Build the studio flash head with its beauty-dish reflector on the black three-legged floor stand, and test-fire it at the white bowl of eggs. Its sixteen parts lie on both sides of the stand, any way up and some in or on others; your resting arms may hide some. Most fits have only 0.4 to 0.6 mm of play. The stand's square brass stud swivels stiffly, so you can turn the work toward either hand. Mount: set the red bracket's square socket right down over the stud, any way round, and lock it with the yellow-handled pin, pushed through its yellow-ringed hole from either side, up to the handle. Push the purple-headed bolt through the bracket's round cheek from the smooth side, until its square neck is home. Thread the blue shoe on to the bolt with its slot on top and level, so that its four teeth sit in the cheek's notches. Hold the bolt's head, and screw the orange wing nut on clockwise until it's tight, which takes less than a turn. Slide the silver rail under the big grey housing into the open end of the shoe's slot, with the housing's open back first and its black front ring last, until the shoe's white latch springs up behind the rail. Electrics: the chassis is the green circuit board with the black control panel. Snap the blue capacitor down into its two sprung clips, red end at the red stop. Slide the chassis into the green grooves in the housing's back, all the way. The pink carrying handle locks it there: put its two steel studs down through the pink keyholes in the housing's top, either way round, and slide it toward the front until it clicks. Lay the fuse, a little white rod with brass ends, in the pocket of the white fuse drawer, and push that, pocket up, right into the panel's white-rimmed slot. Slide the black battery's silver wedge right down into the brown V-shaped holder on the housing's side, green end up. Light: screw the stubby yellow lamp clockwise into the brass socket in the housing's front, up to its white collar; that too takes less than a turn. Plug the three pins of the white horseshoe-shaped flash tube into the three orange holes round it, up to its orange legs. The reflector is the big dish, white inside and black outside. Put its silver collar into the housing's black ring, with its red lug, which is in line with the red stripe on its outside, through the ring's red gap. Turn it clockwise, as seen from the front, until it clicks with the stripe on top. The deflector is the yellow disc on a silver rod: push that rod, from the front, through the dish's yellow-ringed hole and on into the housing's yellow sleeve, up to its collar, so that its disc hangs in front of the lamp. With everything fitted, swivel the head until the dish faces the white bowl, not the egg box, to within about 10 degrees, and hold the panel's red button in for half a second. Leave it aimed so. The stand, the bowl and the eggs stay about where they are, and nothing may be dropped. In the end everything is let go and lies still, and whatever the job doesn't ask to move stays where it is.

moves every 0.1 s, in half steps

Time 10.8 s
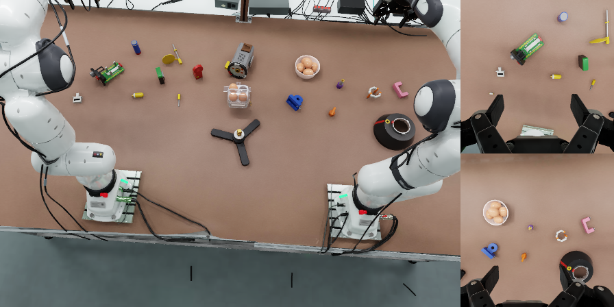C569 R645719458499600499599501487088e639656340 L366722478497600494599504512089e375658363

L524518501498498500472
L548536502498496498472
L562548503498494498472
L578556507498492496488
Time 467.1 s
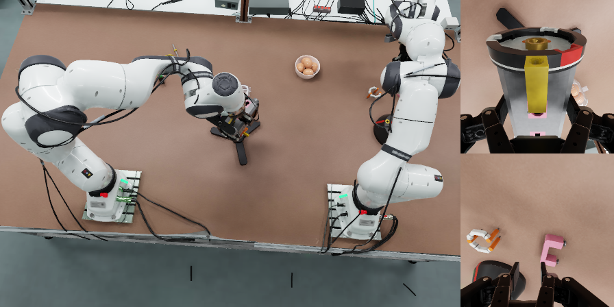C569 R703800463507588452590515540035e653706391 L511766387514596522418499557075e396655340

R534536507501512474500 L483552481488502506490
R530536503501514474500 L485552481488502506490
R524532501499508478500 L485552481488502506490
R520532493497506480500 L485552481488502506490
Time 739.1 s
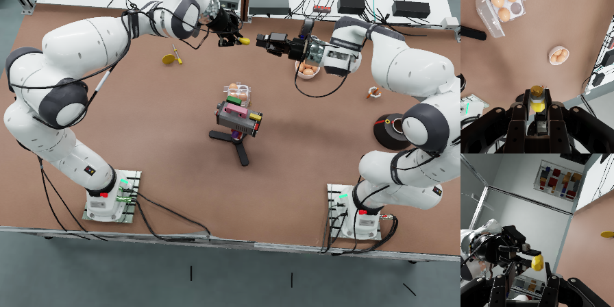C569 R525719442403498526506596529046e627655333 L511722444556582512524470592022e393656349

R502502494 L518476505500500506490
R502502494 L518478505
R502502494 L514480505
R502500496 L508484506
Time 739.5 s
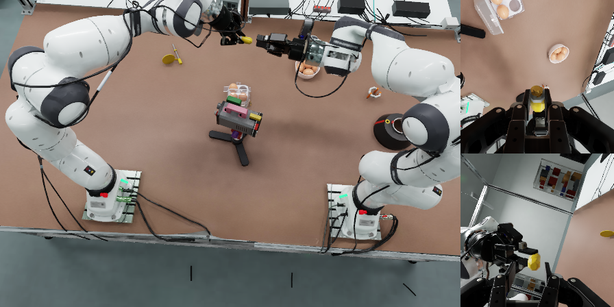C569 R525719441403498525506595529046e627655333 L513721444556582512525469592022e394656350

R502500496 L504486506
R502500496 L502488506
R502500496 L502488504
R502500496 L502492504
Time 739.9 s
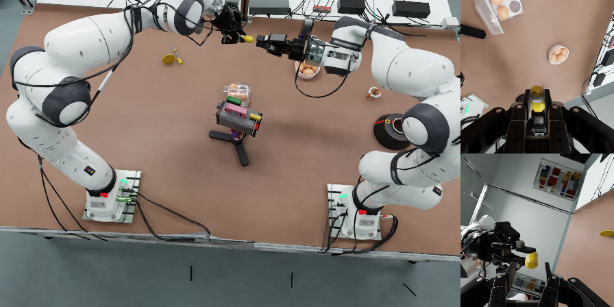C569 R525719441403499525506595529046e627655333 L514719444555583512525470592022e394657350

R502500496 L500498504
R502500496 L498500504
R502500496 L496502504
R502500496 L496502502
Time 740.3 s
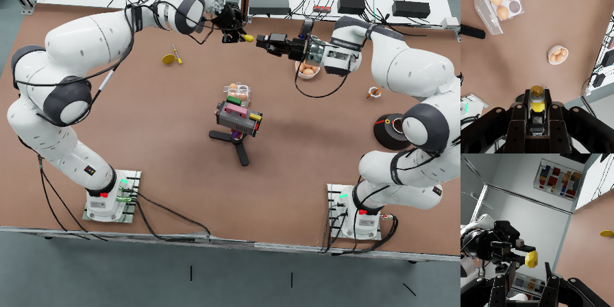C569 R525719441403499525506595529046e627655332 L514719444554583512525470592022e395657351

R502500496
R502500496
hold
hold
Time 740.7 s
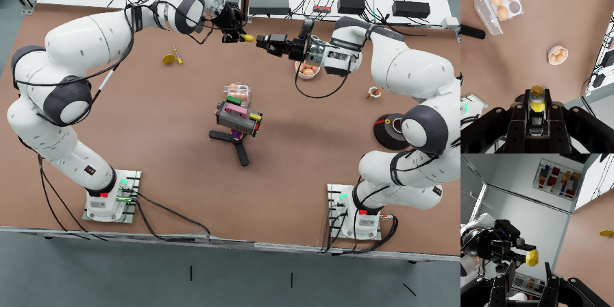C569 R525719441403499525507595530046e626655331 L514719444554583512525470592022e395657351

hold
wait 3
R486500507
R472500511
R463500514
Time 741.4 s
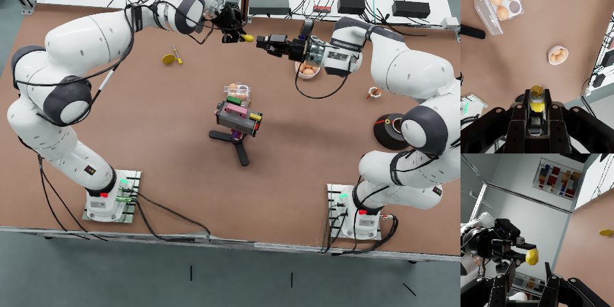C569 R524719440403500525507595530046e626655331 L514719444554583512525470592022e395657351

R455500518
R453498524
R461498526
R465498529
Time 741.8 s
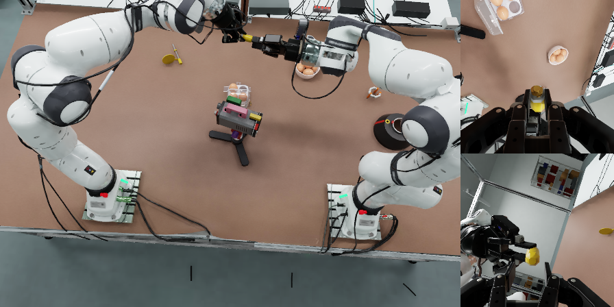C569 R520719440403501525509595529046e626655332 L514719444554583512525470592022e395657351

R469500529500500506500
R467500529
R463500528
R463500528
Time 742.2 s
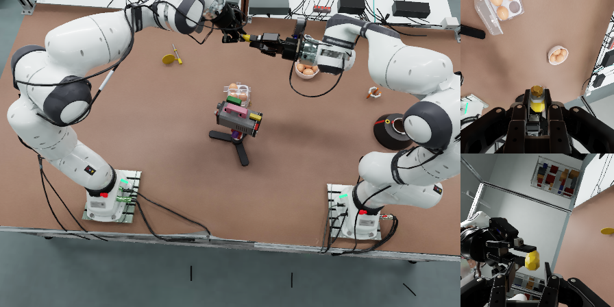C569 R518719441403501525508596528046e628656335 L514719444554583512525470592022e395657351

R469502525
R475502523
R481504521
R483504519
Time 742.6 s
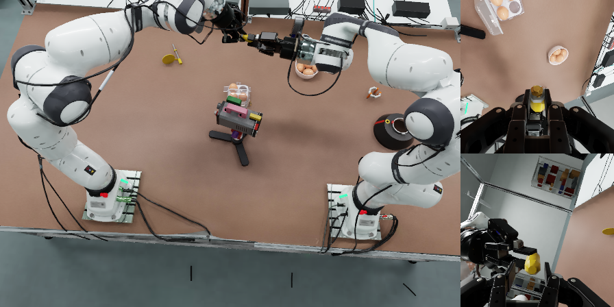C569 R517719442403500525507596528046e629656338 L514719444554583512525470592022e395657351

R483504519
R485504517
R491506514
R496510510
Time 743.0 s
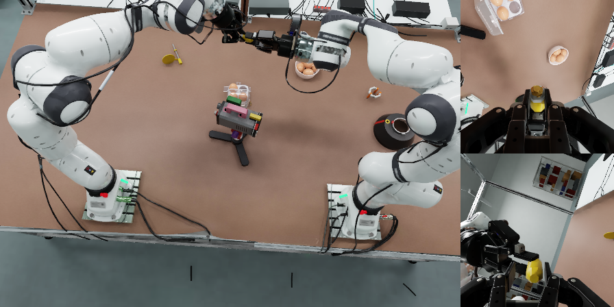C569 R514718444403500525508595531046e630657341 L514720444554583512525470592022e395657351

R500512506
R502508500
R502504498
R500498496
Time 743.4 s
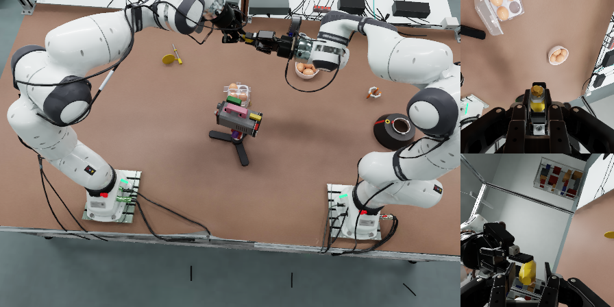C569 R515720445403498525506595529046e632658344 L514720444554583512525470592022e395657351

R500496494
R500496494
R502498496
R504498496
R504498496
R504498496
R504498496
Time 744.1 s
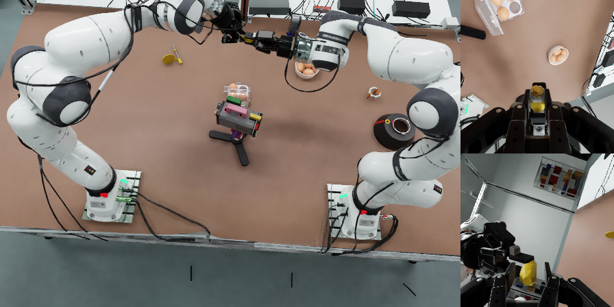C569 R514719444403498524506595530046e632658344 L514719444554583512525470592022e394657351

R504500498
R504502498
R504504498
R504504498
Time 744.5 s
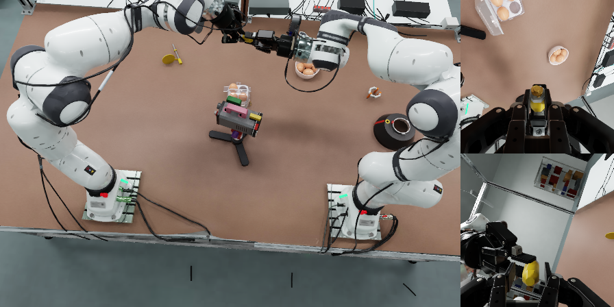C569 R514719444403499524506595531046e632657343 L514719444554583512525470592022e394657351

R504506498
R504506498
R504504500
R504500502498502500460
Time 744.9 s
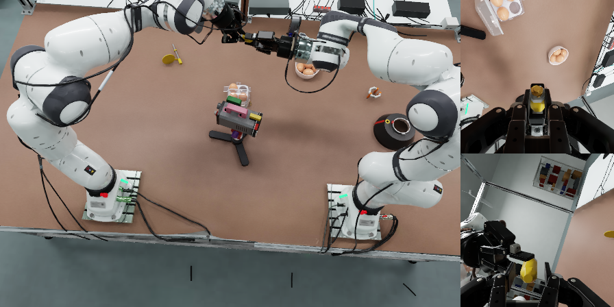C569 R514720444403499524507595530046e631657343 L514719444554583512525470592022e394657351

R502498502498502500460
R502498502500500500460
R500498500500500500470
R500498502500500500478
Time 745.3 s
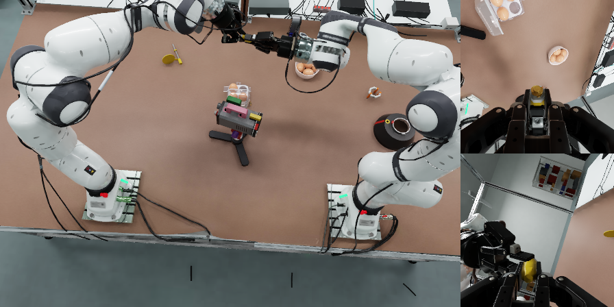C569 R515720444403499525507595529023e631657342 L513719444554583512525470592022e394657351

R500500502500500502478
R500500502500500502478
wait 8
L502500500500500498517
L500500500500500498516
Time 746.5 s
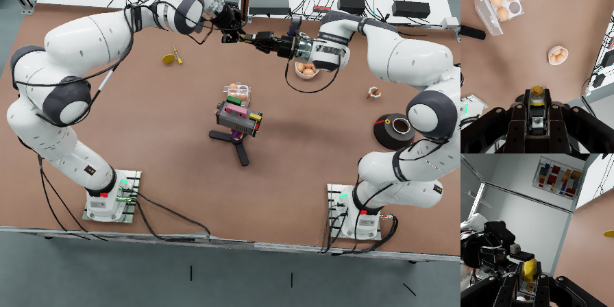C569 R515719444403499525507595529023e631657342 L514719444554583512525470592025e394657351

L500500500500500498516
L500500498500500500511
R496498498
R494498496
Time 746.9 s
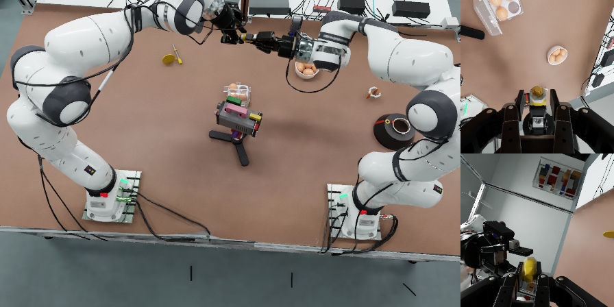C569 R515720444403499525506595529023e631657342 L514719445554583513525470592038e394657351

R494498498
R494498498
R494500498
R496500500
hold
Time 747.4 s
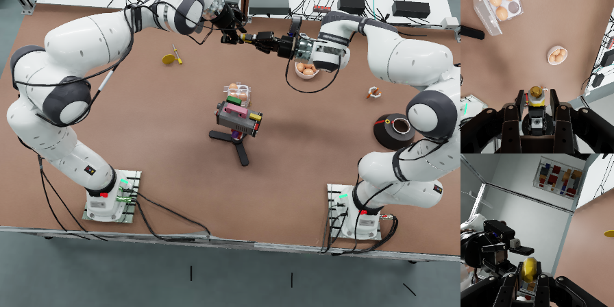C569 R515720444403499524506596529023e631657343 L514719445554583513525470592038e394657350

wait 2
R514522503508498498490 L484474493
R528544503512492496490 L468450489
R536554503514490495490 L459440488
R550570492520484495490 L460444490504508504540
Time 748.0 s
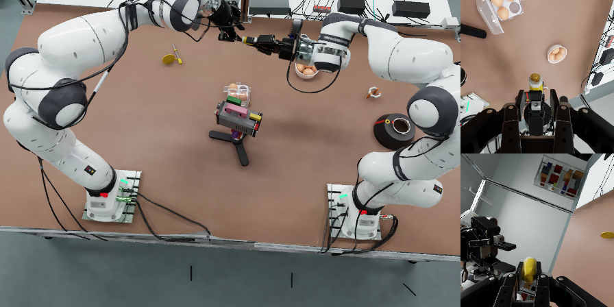C569 R517724444403499523507594534023e633658346 L511714443554583513525469592038e392656348

R557576482524480495490 L466458493510518510540
R557572476526478495490 L474476497512522512540
R557570464526478497490 L480486501515526513537
R556568452528476497490 L484490505517528515524
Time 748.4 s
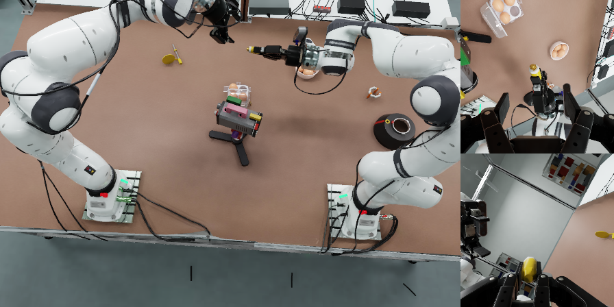C569 R524734441401498514505589546023e638661352 L508709440554584511536465586082e390655345

R556566442528476495490 L484490507519528517512
R557564434528476495490 L484488507519528519500
R557562428526476495490 L486488503521528519500
R557560424526476495490 L488488500521528519500
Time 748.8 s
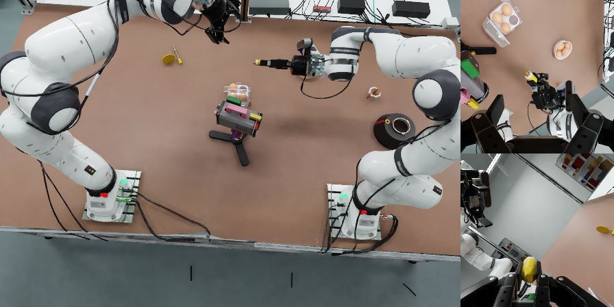C569 R531743433400498504500581559023e642663355 L506708439550586511551461577088e390654345

R557560420526478497490 L492490496519530519500
R559560418526478497490 L496494492519530519500
R559560416524478499490 L498494492519530519500
R561558415524478499490 L500496492519532519500
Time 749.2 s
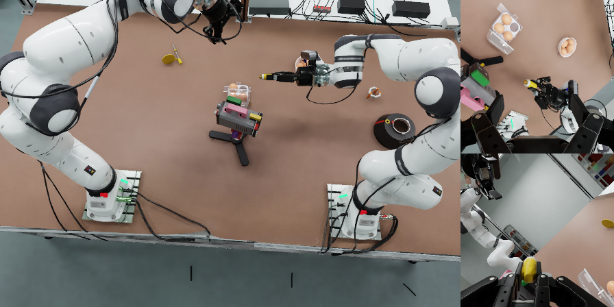C569 R537751423400498494495572569023e644664356 L505707436545588511564459565088e390654344

R561558415524478499490 L500498490519532519500
R555552424522480499490 L500498492517530519500
R555552424520480501490 L499500486519534519500
R555552424520478501490 L501502482521538521500
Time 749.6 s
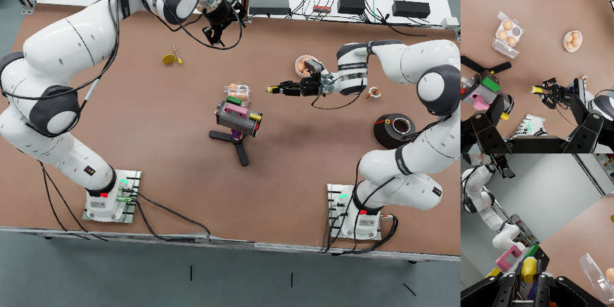C569 R544759413401499486488563577023e647665358 L506707433541591510577460549088e390654344

R553550428520480501490 L503506478523544523500
R551546434518482503490 L505508474523546525500
R548540442516484503490 L507512472521546525500
R544536448514484501490 L509512470521546525500
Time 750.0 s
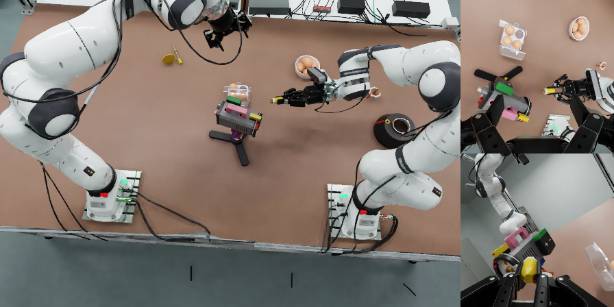C569 R549765405402499479482555582023e650667361 L507709426534593510590464526088e391654343

R540532454510486502490 L511516470521548525500
R538530458510486500490 L513518471519548525500
R531520467506488500490 L515520471519548523500
R525514473502492500490 L517524473517548523500
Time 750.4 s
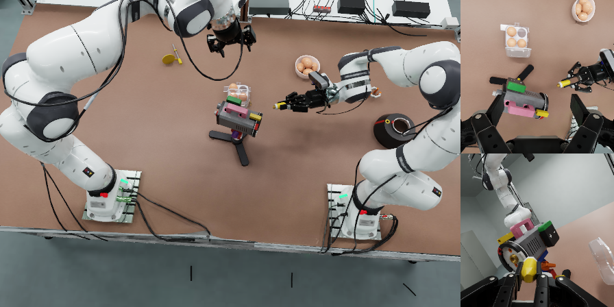C569 R551768402403499475478550583023e652669362 L508712419527596510596473500088e392654342

R521508479500494498490 L519528473517548523500
R521506481500494498490 L521534473515548525500
R521506481500494498490 L525538473515550523500
R521506481500494498490 L527542473513550523500
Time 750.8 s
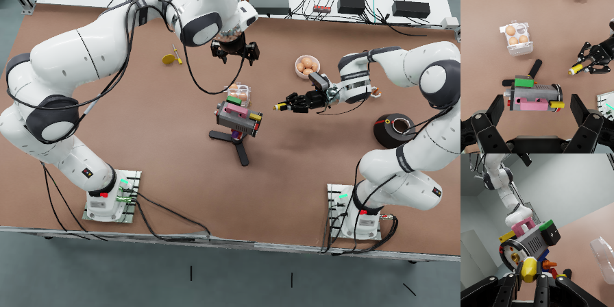C569 R552769401403499474477550583023e652669363 L510716411520597510595483474088e393655341

R517504485 L529544475511550524500
R514502489 L529544475511550524500
R506502494 L531544477511550524500
R502500496 L533542477511550524500
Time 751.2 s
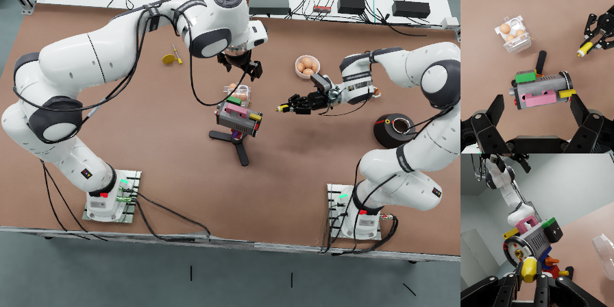C569 R554769400404499473476550583023e653669362 L512722403513599510586494449088e396655342

L533542479509550524500
L535542479507550522500
L535542481505550522500
L535544483505550522500
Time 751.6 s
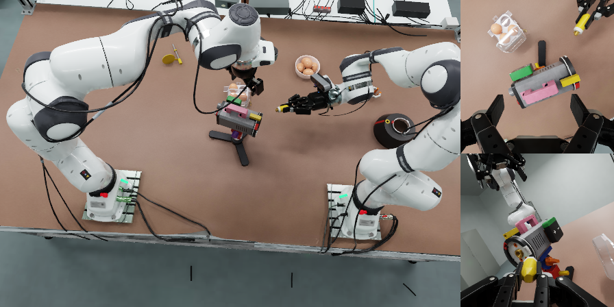C569 R554769400404498473476550583023e653669362 L514728396506599509570503429088e399657344

L535544485505550522500
L535544485505550522500
L535544487503552522500
L535544487501552520500
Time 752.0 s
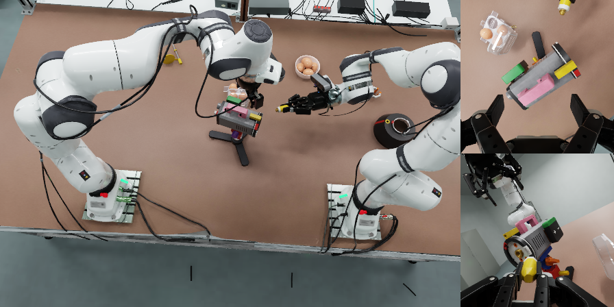C569 R554769400404498473476550583023e653669362 L516735390498600509548509413088e404658346

L534546491501550520500
L534546493499550520500
L532546495499550520500
L530546497497550520500
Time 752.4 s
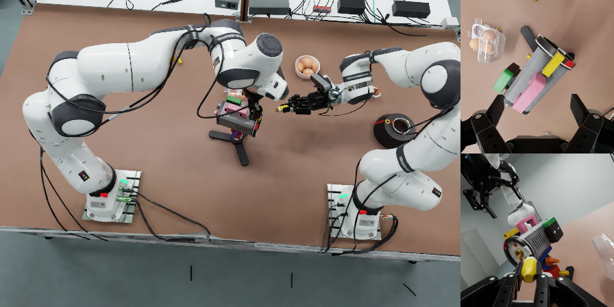C569 R554769400404499473476550583023e653669362 L518742385491599508523510403088e408661348

L530544499497550520500
L528544501497550520500
L526542505495548518500
L524542507495548518500
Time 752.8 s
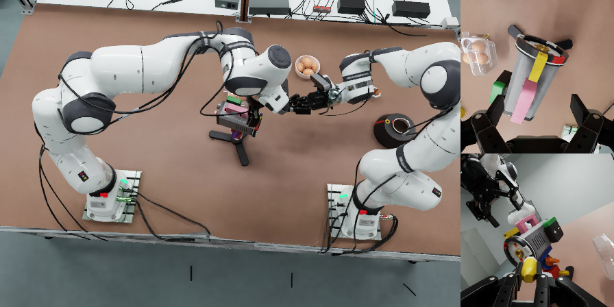C569 R554769400404499473476550583023e652668362 L518748381484598508497507400088e413664351

L523538513495544516500
L521534515495540516500
L521530517497534514500
L519528519496532512500
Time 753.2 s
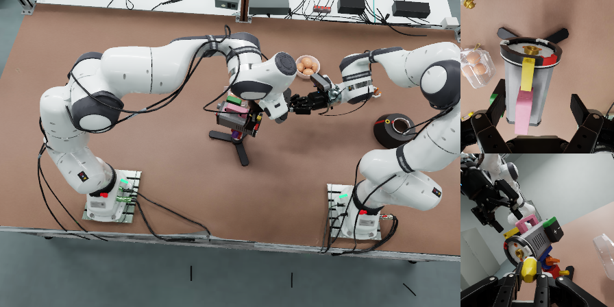C569 R554769399404499472476550583023e652668362 L518752380478597507476502403088e417667353

L519526521496526510500
L517526521498520508500
L517520523500514506500
L515520523502508504500
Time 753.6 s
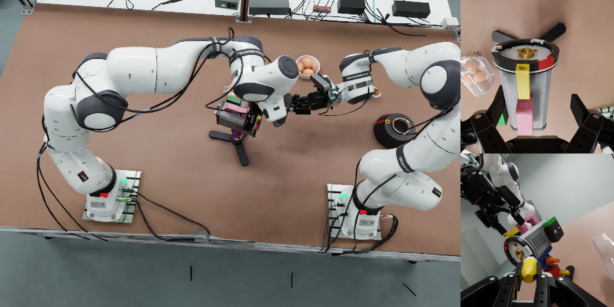C569 R554769399404499472476550583023e652668362 L518756381476597507466498406088e419668354

L515520521504504502500
L513522521
L513522521
L515520521
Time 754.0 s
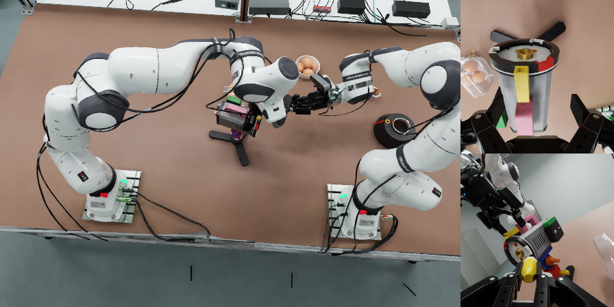C569 R554769399404499472476550583023e652668362 L518757381475597507466497406088e419668354

L515516521
L517514523
L517512523
L517512523
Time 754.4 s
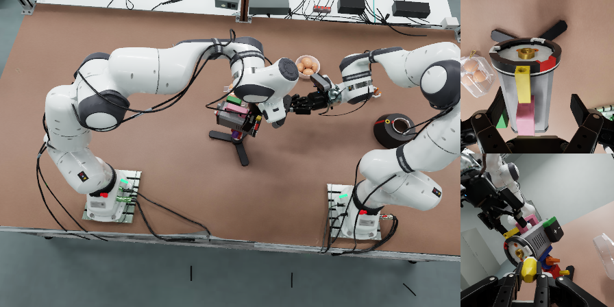C569 R554769399404499472476550583023e652668362 L517758382474596508465498406088e419669355

L517512517
L516508511
L512502508
L508498504
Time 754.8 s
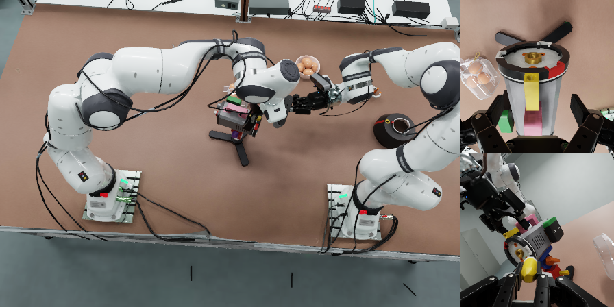C569 R554769399404499472476550583023e652668362 L519759383475596509464499407088e421670356

L504496502
L500496500
L496498498
L494498496
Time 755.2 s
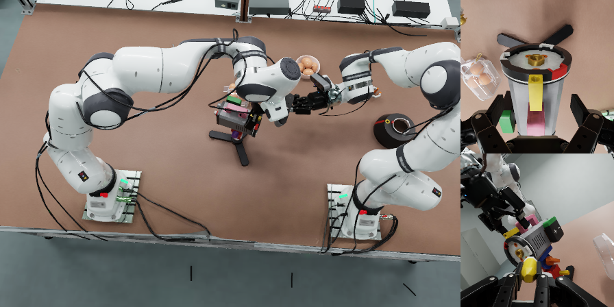C569 R554769399404499472476550583023e652668362 L520759384476597509465500406088e421670356

L494500498
L494500498
L494500498
L494500498
L494500498
L496500500
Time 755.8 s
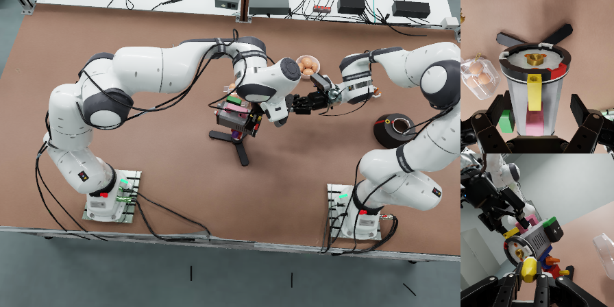C569 R554769399404499473476550583023e652668362 L520759383475597509465500406088e421670356

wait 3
L498506500
L496512502
L496516502
L496518504
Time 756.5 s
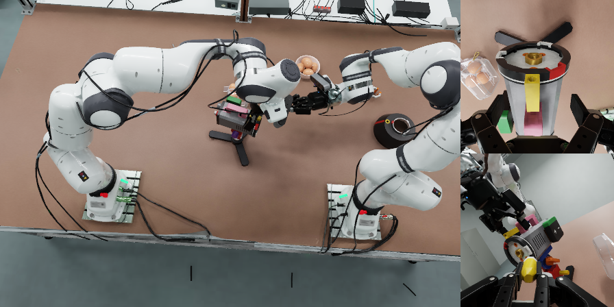C569 R554769399404499473476550583023e652668362 L519760383474596509465499406088e421670356

L498520504
L500520506
L502522508
L502524508
